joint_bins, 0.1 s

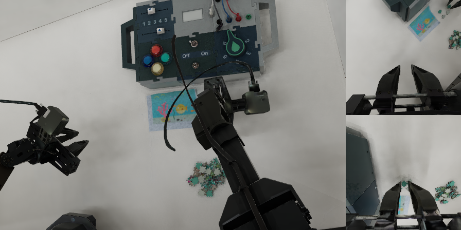R joints 31 32 14 -1 44 113, 355 -76 27, -1 1 -100, -99 -16 1, 16. L joints 4 -11 51 -23 37 57, 282 266 137, 24 -22 -94, -61 -79 3, 30. Camera 292 -200 859, 7 29 -95, 2 -96 -29

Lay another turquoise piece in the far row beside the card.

128 130 127 129 127 129 39 128 128 128 128 128 128 112
